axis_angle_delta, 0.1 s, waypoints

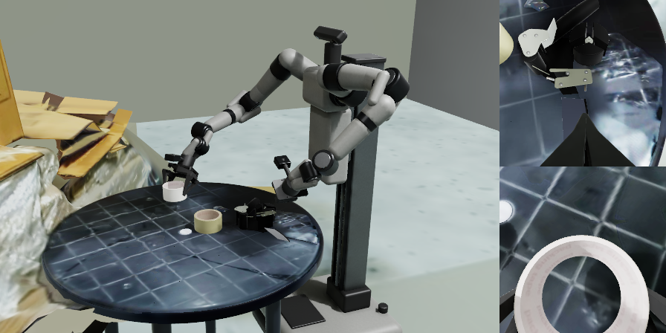R 553 -84 80, 51 45 -73, 66 -75 -1, 83. L 281 251 142, 2 -71 -71, -100 -3 0, 0. Camera 919 1697 827, -32 -88 -34, -94 34 0

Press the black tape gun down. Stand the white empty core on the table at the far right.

right position: 6.1 -2.6 -1.2; rotation: -0.01 -0.01 -1.00 10.3; gripper: 6.6
left position: 0.2 -0.2 0.0; rotation: -0.47 -0.88 0.03 0.7
